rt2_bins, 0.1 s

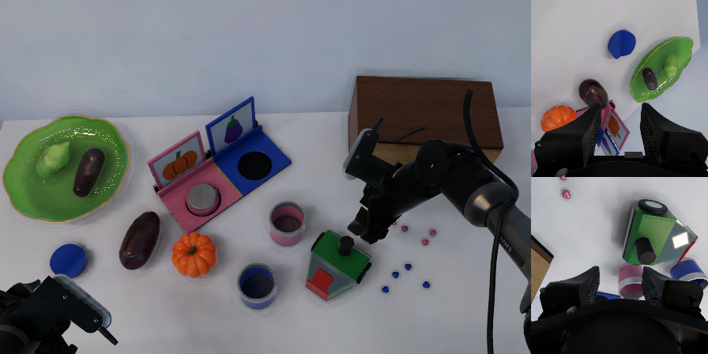R 343 -146 122, 12 34 -93, -88 47 6, 49. L 192 320 193, 64 12 -76, 51 68 53, 38. Camera 3 2 855, 49 1 -87, -1 -100 -2

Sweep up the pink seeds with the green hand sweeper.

0 123 132 126 134 125 149 123 128 128 128 128 128 128 159
